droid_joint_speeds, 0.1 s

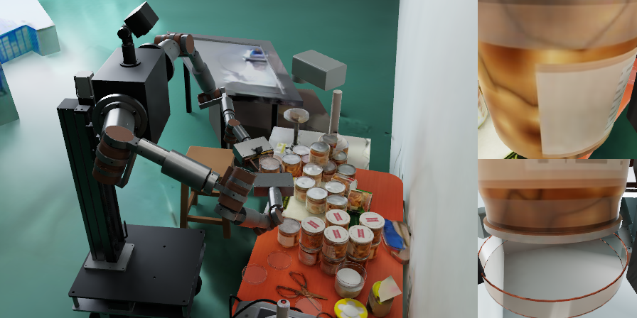R joints -21 68 -27 -65 -144 52 35, 459 -38 246, -12 99 -3, -99 -12 2, 69. L joints -98 -65 155 -104 60 19 -82, 433 42 197, 53 -83 -18, -84 -54 0, 71. Camera 493 -1562 1330, -8 82 -56, 99 10 0

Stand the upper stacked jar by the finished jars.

[0.02, 0.02, -0.01, 0.04, 0.00, 0.02, 0.03, 0.05, 0.00, 0.00, 0.00, 0.00, 0.00, 0.00, 0.00, 0.19]
